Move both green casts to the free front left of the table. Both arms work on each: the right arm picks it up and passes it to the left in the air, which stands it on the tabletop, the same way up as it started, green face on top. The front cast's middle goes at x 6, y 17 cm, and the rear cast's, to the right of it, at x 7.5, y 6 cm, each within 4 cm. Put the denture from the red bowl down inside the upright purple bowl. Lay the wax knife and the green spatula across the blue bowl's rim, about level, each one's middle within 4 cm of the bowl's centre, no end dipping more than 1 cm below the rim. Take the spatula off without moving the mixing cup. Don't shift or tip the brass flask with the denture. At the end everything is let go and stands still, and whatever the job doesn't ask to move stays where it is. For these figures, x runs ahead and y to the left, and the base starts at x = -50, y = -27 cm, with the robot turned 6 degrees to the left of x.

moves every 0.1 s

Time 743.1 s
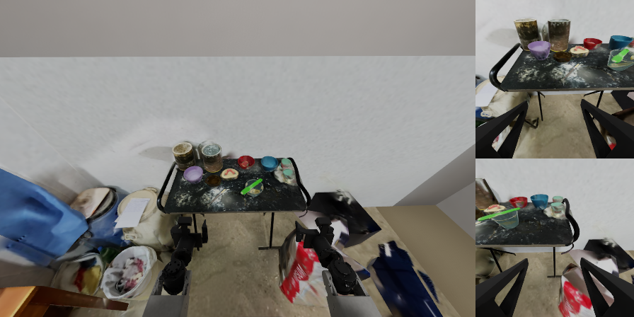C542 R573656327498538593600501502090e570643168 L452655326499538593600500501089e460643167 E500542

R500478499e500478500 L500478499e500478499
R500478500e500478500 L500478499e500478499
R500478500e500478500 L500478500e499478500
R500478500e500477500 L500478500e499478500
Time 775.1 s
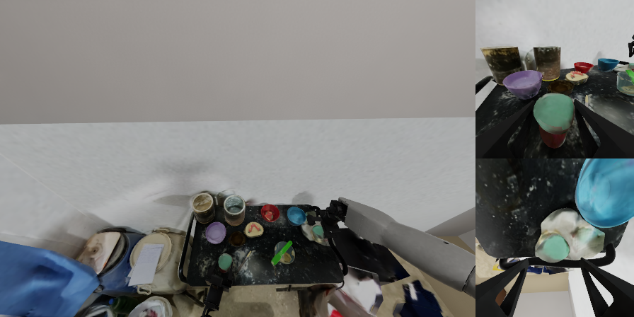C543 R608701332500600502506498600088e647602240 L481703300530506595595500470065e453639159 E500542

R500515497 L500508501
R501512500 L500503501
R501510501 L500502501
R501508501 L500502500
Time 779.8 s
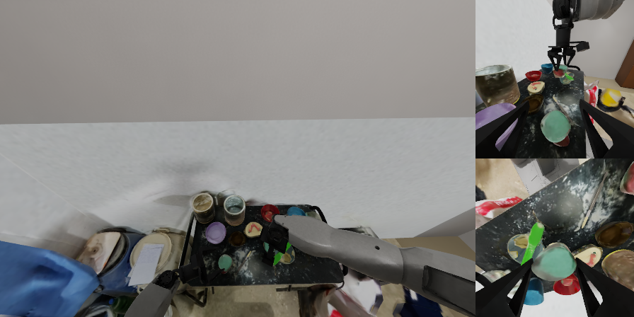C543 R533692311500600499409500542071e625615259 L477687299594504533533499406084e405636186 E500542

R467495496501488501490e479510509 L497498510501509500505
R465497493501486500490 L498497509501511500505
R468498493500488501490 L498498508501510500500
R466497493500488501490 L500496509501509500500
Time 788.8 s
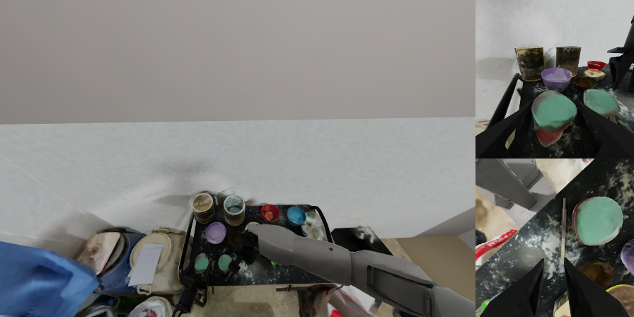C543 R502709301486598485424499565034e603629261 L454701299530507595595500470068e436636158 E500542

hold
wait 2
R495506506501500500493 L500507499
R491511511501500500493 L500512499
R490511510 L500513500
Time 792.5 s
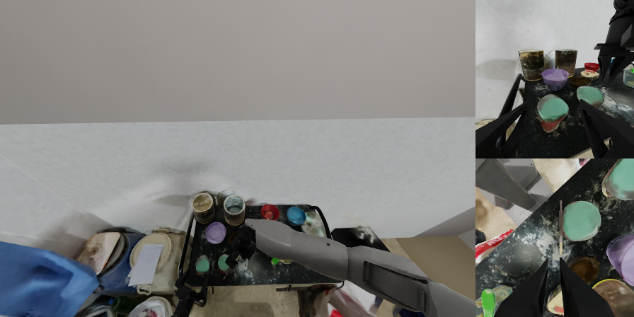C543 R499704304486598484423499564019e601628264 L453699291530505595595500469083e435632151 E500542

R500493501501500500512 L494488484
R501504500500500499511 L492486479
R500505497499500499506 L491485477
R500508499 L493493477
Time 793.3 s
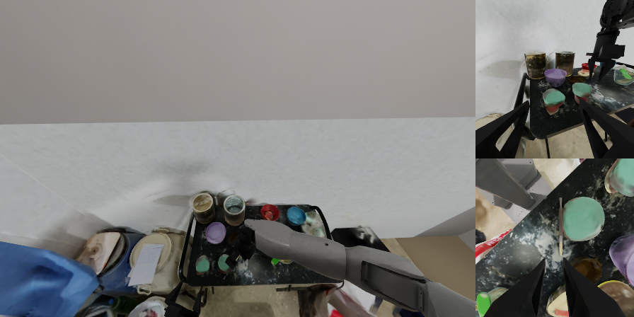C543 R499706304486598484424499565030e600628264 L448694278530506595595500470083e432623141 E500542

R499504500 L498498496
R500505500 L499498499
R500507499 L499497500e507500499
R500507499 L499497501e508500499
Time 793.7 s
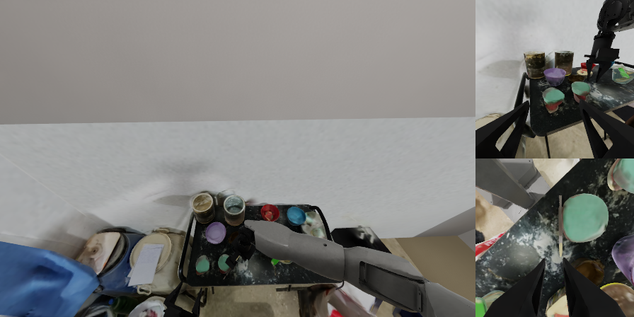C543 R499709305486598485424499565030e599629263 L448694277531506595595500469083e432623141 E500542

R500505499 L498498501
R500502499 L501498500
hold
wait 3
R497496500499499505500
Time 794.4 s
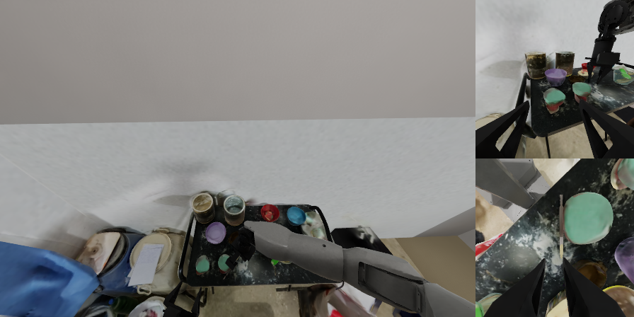C543 R499710304485598484423498564030e599629263 L448693277530506595595500470083e433623140 E500542

R494493500497498510500
R495495500496498511500
R498498502497499510500
R497499501496499509500
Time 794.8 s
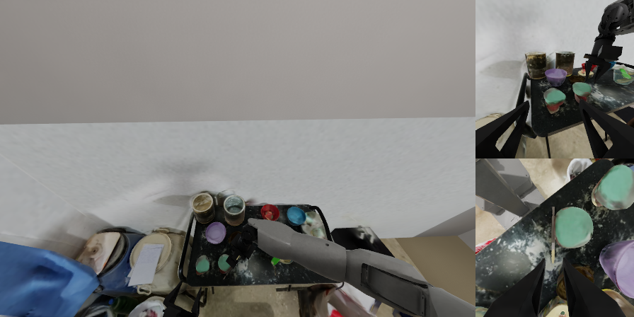C543 R494708305470593480422489561030e600630261 L448693277530506595595500470083e433623140 E500542

R500500500497500505500
R500503501498500504500
R499504502499500504500
R500504501499500503500
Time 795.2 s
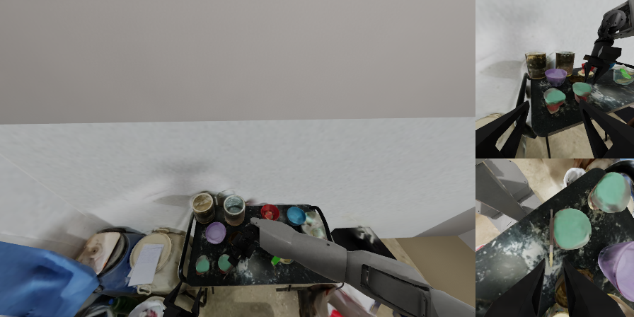C543 R494710305465591477422485561030e600630260 L448693277530506595595500470083e433623140 E500542

hold
hold
R501498502
R501498502
R501498501
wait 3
R500507499
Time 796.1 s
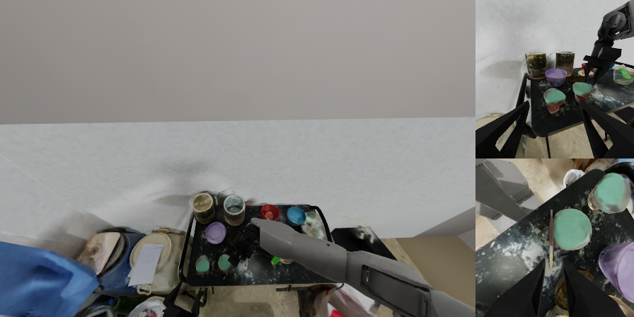C543 R494710305464590477422484561030e600630260 L448693277530506595595500470083e433623140 E500542

R499513498
R500514497
R498511495
R497509497
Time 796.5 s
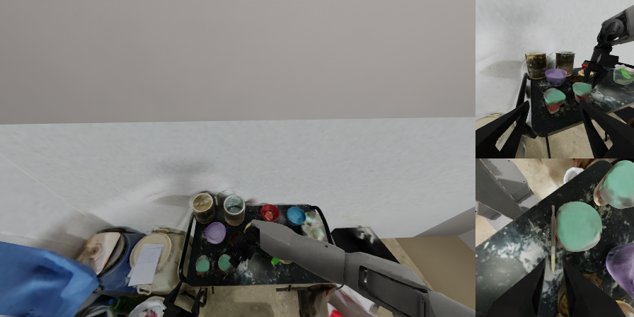C543 R494715305464590477423485562030e599631259 L448693277530506595595500470083e433623140 E500542

R498509499
R498508499
R499505498
R498505497
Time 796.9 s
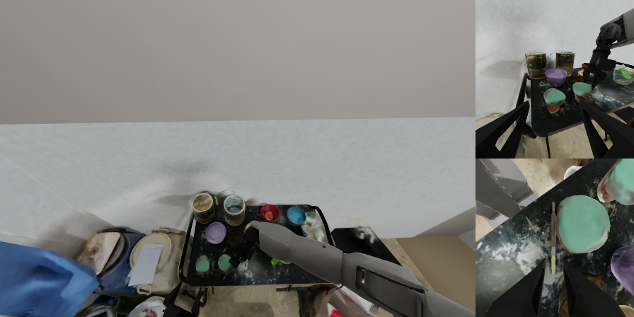C543 R494717305464590477423485562030e598632259 L448693277530506595595500470083e433623140 E500542

R498506498
R498507498
R499504497
R499501497
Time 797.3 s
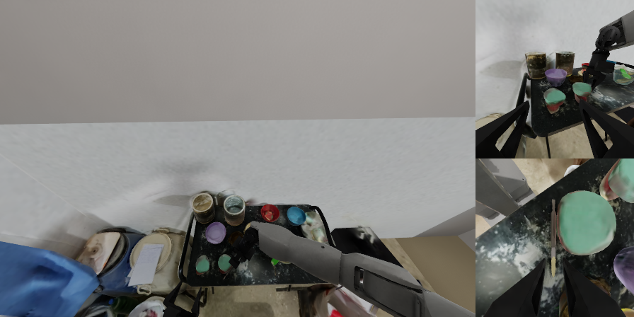C543 R494719305464590477423485562030e597632259 L448693277530506595595500470083e433623140 E500542

R499500498
R499501498
R499501497
R499500498
R499500498
R499500498
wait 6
R499501499500500499496
R499501499
R499501498500500500471
R498500499500500501473
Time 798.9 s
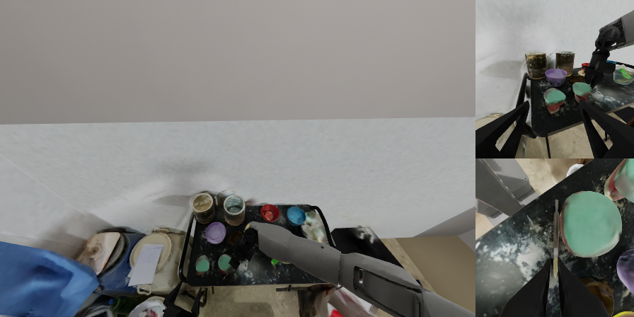C543 R495720304465591476422486561009e597632259 L448693277530506595595500470083e433623140 E500542

R497500501500501501488
hold
hold
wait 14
R506497499499501499496
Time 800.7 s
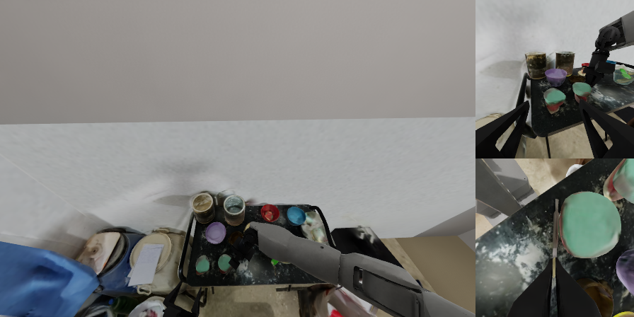C543 R494720304465591476422486561005e597632259 L448693277530506595595500470083e433623140 E500542

R513494498497502497496
R521494497496502495496
R525496500496502494496
R522496503497502495497
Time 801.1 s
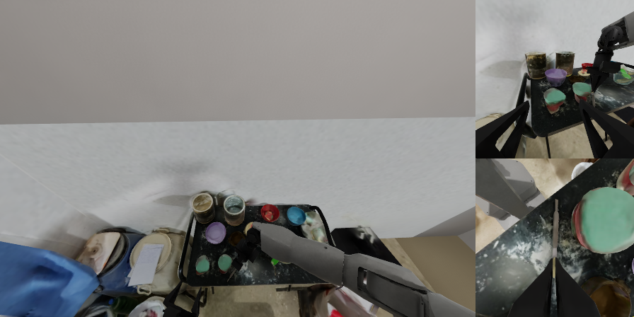C543 R500719301470591472422494563004e600632258 L448693277530506595595500470083e433623140 E500542

R517496503498502497497
R514497503498502497497
R514497503498502497497
R512497504
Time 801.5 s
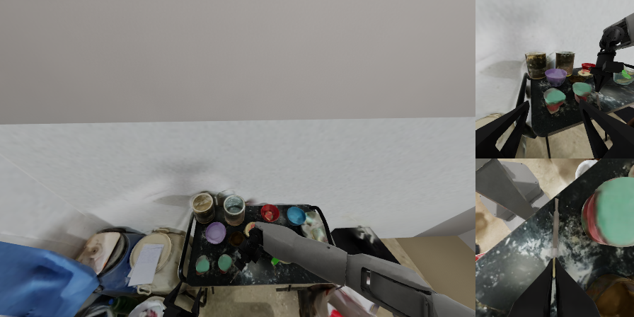C543 R504720300472591469423498564004e601631258 L448693277530506595595500470083e433623140 E500542

R512498504
R513499504
R513500504
R511499505
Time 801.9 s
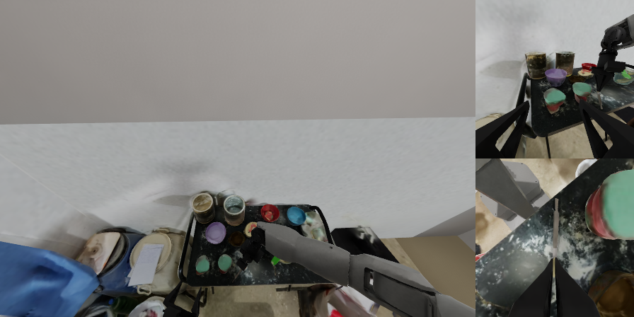C543 R506720300472591470424498565004e603631258 L448693277530506595595500470083e433623140 E500542

R508499505500500499531
R507498505500500499531
R507498504500501498523
R507498503500501498505
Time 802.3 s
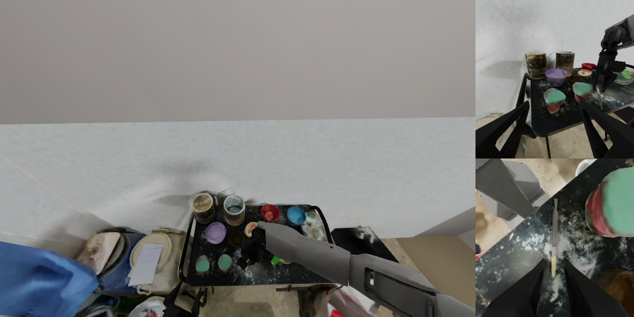C543 R506720301472591470424498565033e603630258 L448693277530506595595500470083e433623140 E500542

R506498503
R505498503
R504498503
R502499502
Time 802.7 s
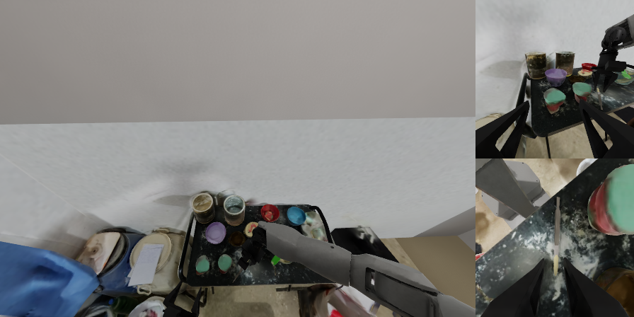C543 R507720301473591469424499565033e604630258 L448693277530506595595500470083e433623140 E500542

R501499501
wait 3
R496495496
R491491492
R486492488500501501500
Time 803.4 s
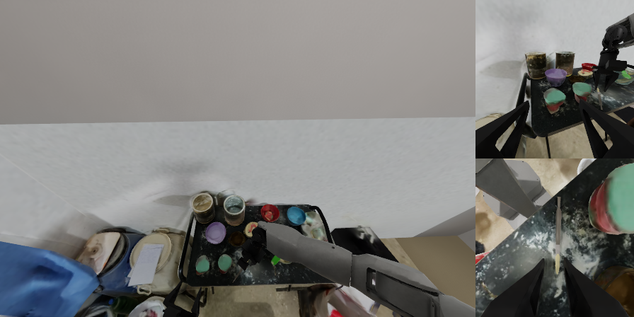C543 R507718300474592470425500566033e604630257 L448693277530506595595500470083e433623140 E500542

R482494486
R483497485
R487498489
R486497492
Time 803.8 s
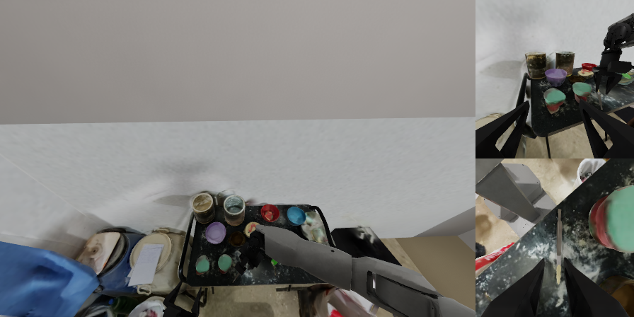C543 R505718296474592470425501566033e604631256 L448693277530506595595500470083e433623140 E500542

R486497493
R486498493
R487499492500500503500
R488501492
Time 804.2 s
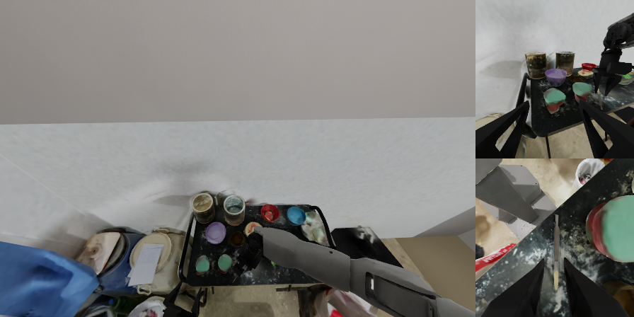C543 R503719295473592471425500566033e603632256 L448693277530506595595500470083e433623140 E500542

R490502493
R490502494
R490500496
R492498497
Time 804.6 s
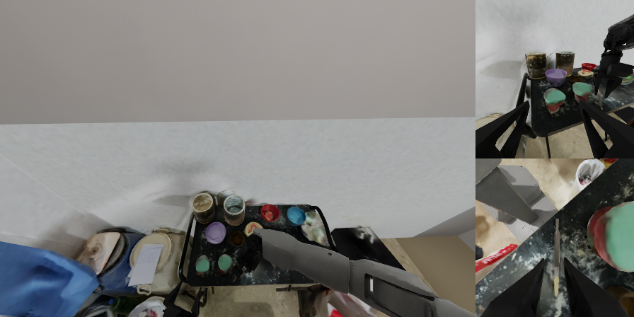C543 R502720294473592471425499566033e602632255 L448693277530506595595500470083e433623140 E500542

R493498498
R493498498
R492498497
R492498497
R493499498
R496499498
R499499498
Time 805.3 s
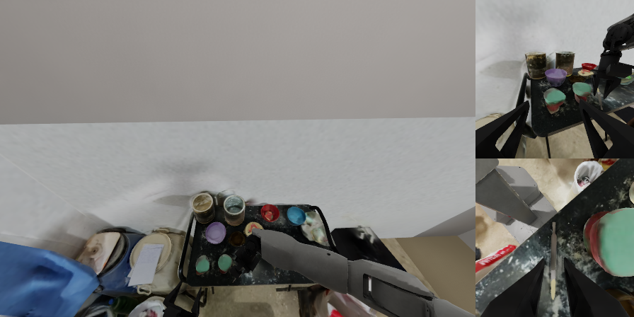C543 R500720294472592471425498566034e601633255 L448693277530506595595500470083e433623140 E500542

hold
hold
R501499499499500499467
R501499500499500499467
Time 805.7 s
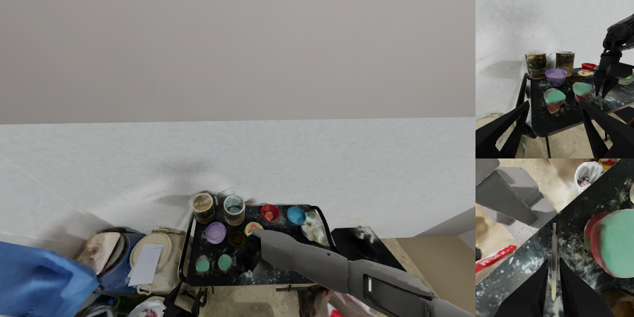C543 R500720293472591470425499566014e601633255 L448693277530506595595500470083e433623140 E500542

R500499501500500500481
R499499502501500501493
R500499502501500500493
R501499501500500500493
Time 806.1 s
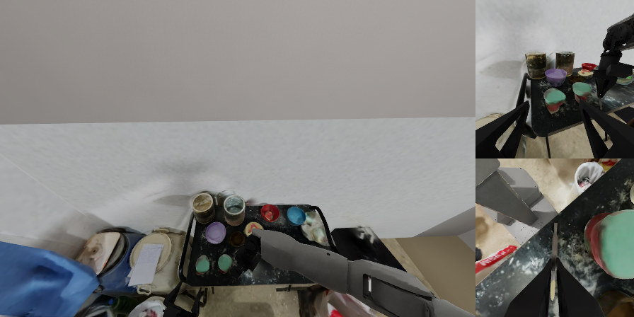C543 R500720293472591470425499566009e601633255 L448693277530506595595500470083e433623140 E500542

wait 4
R501485501
R503471502
R502454502
R502446505
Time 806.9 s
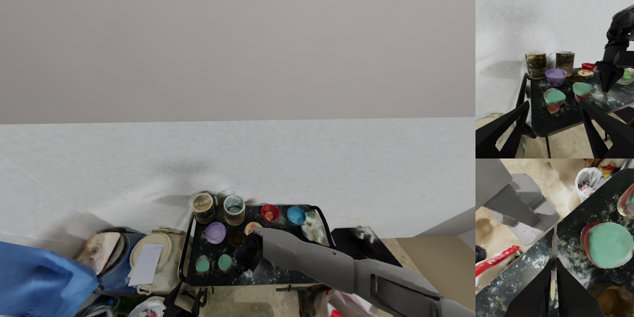C543 R500709292473591469425500566009e605631256 L448693277530506595595500470083e433623140 E500542

R501441506
R500441505
R508447508
R516453513501501500493
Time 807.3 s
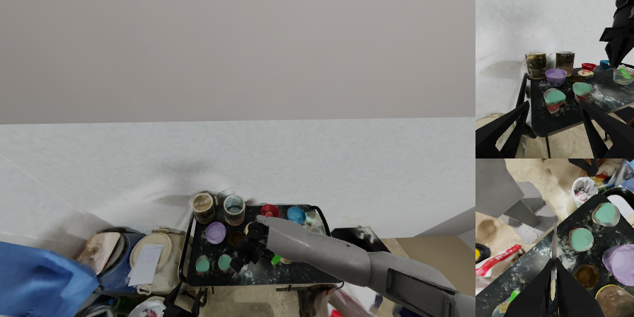C543 R501687293472591469425499566009e611625259 L448693277530506595595500470083e433623140 E500542

R527473520e520486500
R532490523501502499493e519488497
R533499521
R534501518499501500493
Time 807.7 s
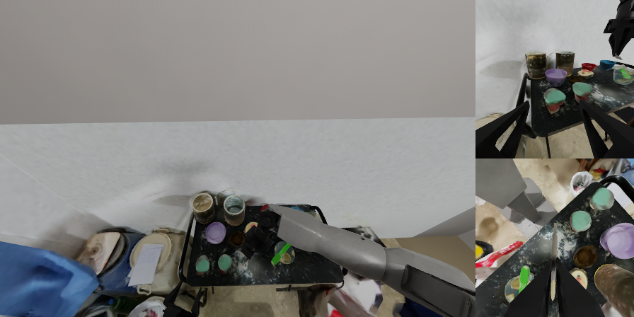C543 R512683302472591470426499568009e618621259 L448693277530506595595500470083e433623140 E500542

R534499521500502500493
R534498524
R521499515
R520498515
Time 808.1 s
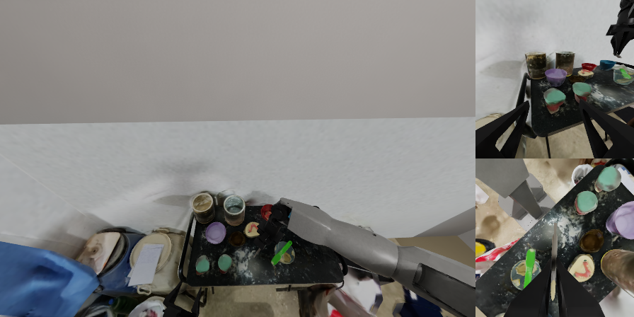C543 R524683308472591471428500569009e623618258 L448693277530506595595500470083e433623140 E500542

R525497518500501500493
R529497521
R524498518
R523497516500502499493
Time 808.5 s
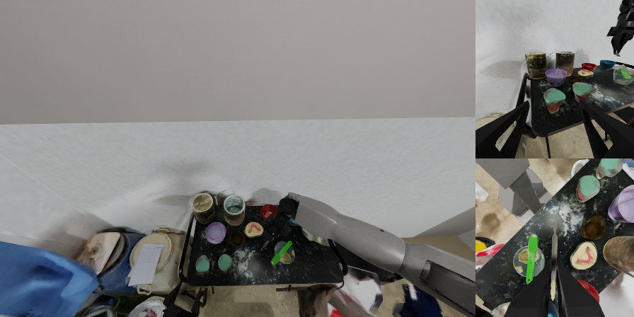C543 R533683315471591471429500570008e627614258 L448693277530506595595500470083e433623140 E500542

R525497517
R530497521500501501493
R523497517
R524497517
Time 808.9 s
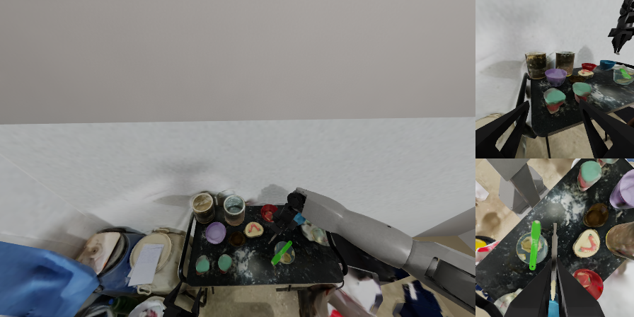C543 R542683321470591472430500572008e629612258 L448693277530506595595500470083e433623140 E500542

R526497518501501500493
R529497521
R522496516
R522496516500502499493
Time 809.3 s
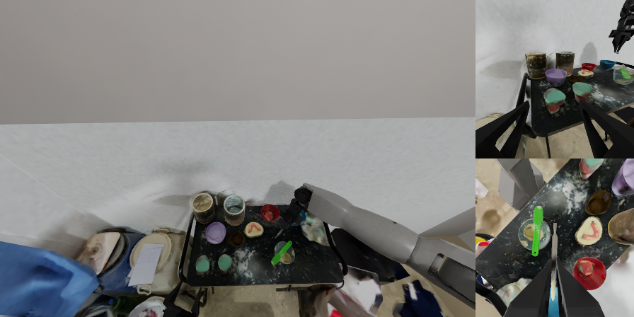C543 R551684327470591472431499572008e631610258 L448693277530506595595500470083e433623140 E500542

R524497518
R530497522500502500493
R520496516
R521495516
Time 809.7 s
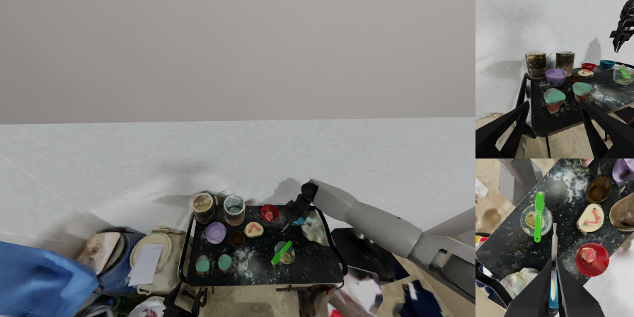C543 R561683334470591472432500574008e632608259 L448693277530506595595500470083e433623140 E500542

R525497518
R531498522500502500493
R519496516
R519495516e503490507
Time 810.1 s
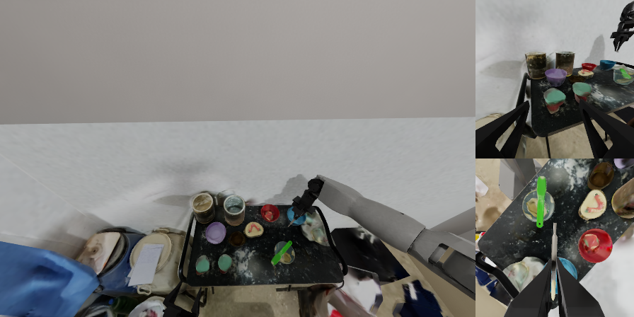C543 R570684340469591473434500575008e633606260 L448693277530506595595500470083e433623140 E500542

R524496518e502489509
R531495524501501500493
R521494518
R516503514
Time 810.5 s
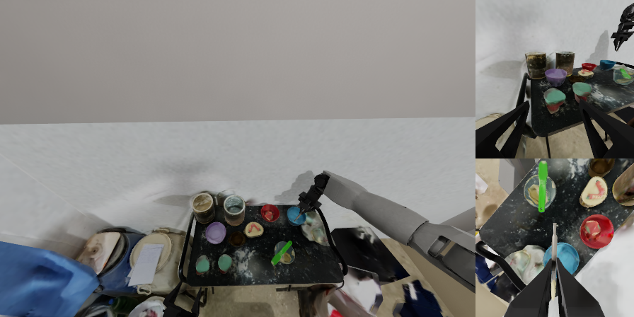C543 R580683346469591473434500575008e633604263 L448693277530506595595500470083e433623140 E500542

R514512512500501500493
R515515512
R507508507
R500507505
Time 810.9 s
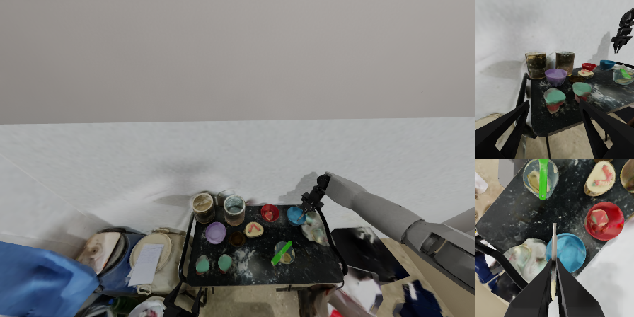C543 R586689349469591473435501576008e631605265 L448693277530506595595500470083e433623140 E500542

R497509503
R496510502
R496509500
R497505501
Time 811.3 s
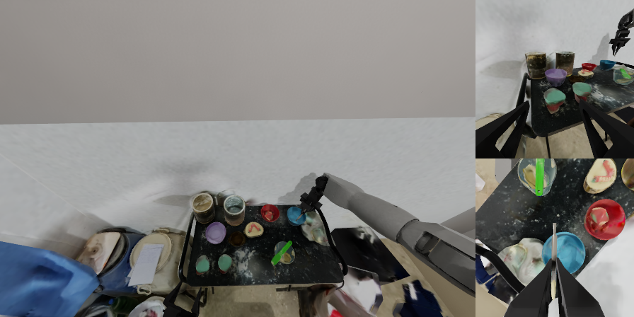C543 R585692350469591474435500576008e629606266 L448693277530506595595500470083e433623140 E500542

R498505500
R498506500
R498507500
R497507500
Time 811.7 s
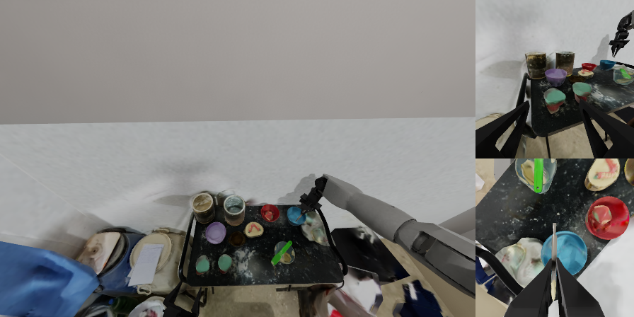C543 R586695351469591474435500576008e628607266 L448693277530506595595500470083e433623140 E500542

R497505500
R497502500
R498500500
hold
R498499500
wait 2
R499505500
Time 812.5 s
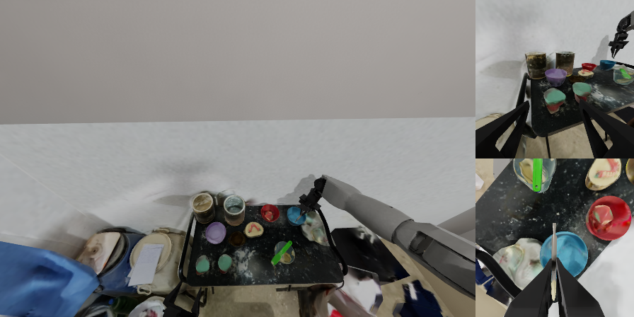C543 R585696351469591474435499576008e627607267 L448693277530506595595500470083e433623140 E500542

R499510500
R499512499
R499508498
R499506499
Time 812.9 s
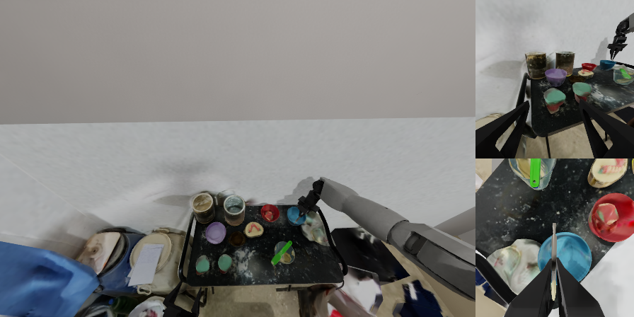C543 R585700350469591474435500576008e625609267 L448693277530506595595500470083e433623140 E500542

R501505501
R501506501
R500506500
R499506500
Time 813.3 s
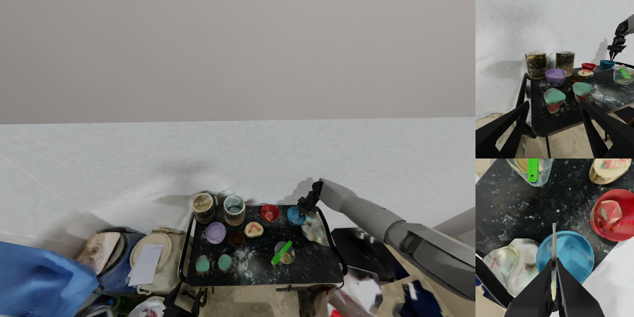C543 R585702351469591474435499576008e623610268 L448693277530506595595500470083e433623140 E500542

R499504499500500500517
R500501499500500500517
R501499500500500500514
hold
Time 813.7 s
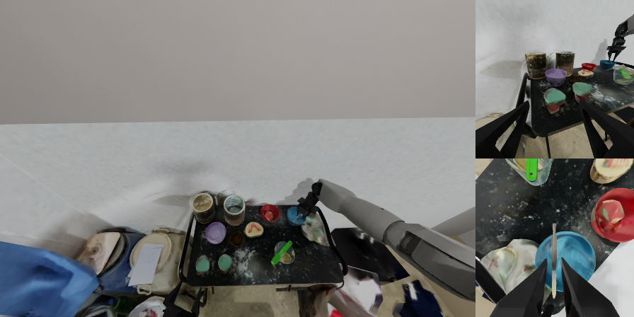C543 R585703351469591474435499576024e623610268 L448693277530506595595500470083e433623140 E500542

hold
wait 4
R501485500
R502472500
R495462490502501499500
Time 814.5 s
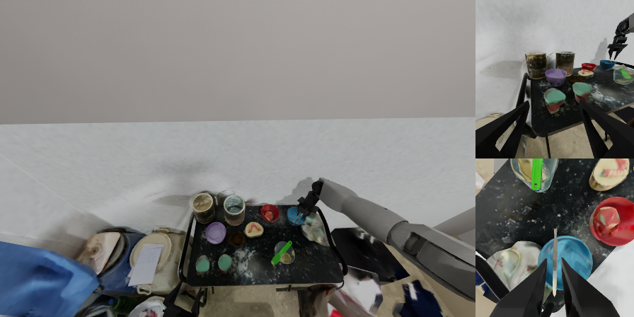C543 R583698349469591473434500575024e626608266 L448693277530506595595500470083e433623140 E500542

R490459482503501497500
R485467474503500497505
R483479471502501498505
R482486469501501498500
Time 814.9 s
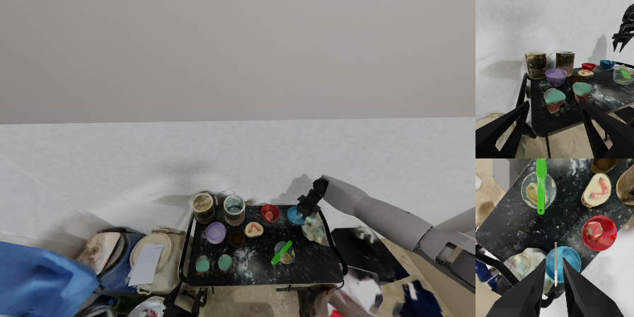C543 R577685341472593478436499577028e636603259 L448693277530506595595500470083e433623140 E500542

R482491469501501497500
R480492471502500497500
R480494471502500498500
R479498468502501498506
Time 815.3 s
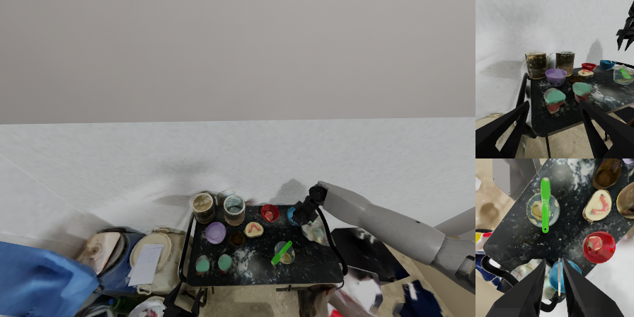C543 R568682331475595481436498577029e640603254 L448693277530506595595500470083e433623140 E500542

R479500468502501497506e505505484
R479501468501500497500e503506485
R477502466501501498505
R477502467502501497500
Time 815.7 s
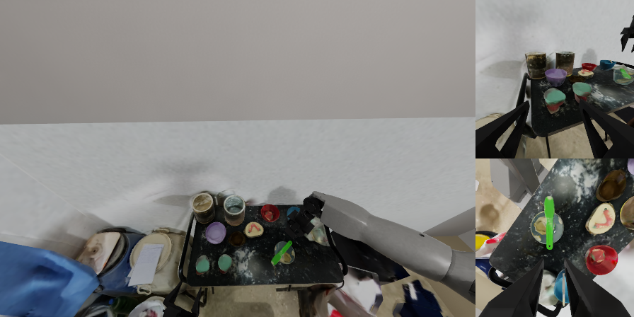C543 R559683319479597485438499578036e641605249 L448693277530506595595500470083e433623140 E500542

R479502469502501497500
R482509474502501498500
R486513481
R489514484501500498500
